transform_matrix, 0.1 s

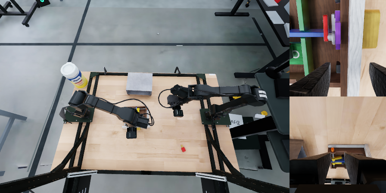R 36 -145 143, -2 49 -87, -100 -5 -1, 24. L -87 100 85, 0 0 -100, -100 -6 0, 36. Camera -243 14 920, 40 1 -92, 2 -100 0
right matrix: 0.052 -0.999 -0.015 0.036 -0.869 -0.053 0.492 -0.145 -0.492 -0.012 -0.870 0.143; gripper: 0.024
left matrix: 0.058 -0.998 0.001 -0.087 -0.998 -0.058 -0.004 0.100 0.004 0.000 -1.000 0.085; gripper: 0.036

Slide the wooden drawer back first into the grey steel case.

left matrix: 0.061 -0.998 -0.003 -0.088 -0.998 -0.061 0.001 0.100 -0.002 0.003 -1.000 0.071
